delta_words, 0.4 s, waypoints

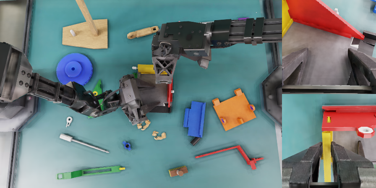R 33 732 255, -1 100 1, -5 1 -100, 10. L 8 775 173, 84 47 26, 30 0 -95, 51. Camera 792, -4 97 22, 100 5 0

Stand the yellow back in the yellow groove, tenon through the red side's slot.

R right 4 away 1 tipright 1 close 10 L left 8 down 8 away 3 tipleft 2 close 1
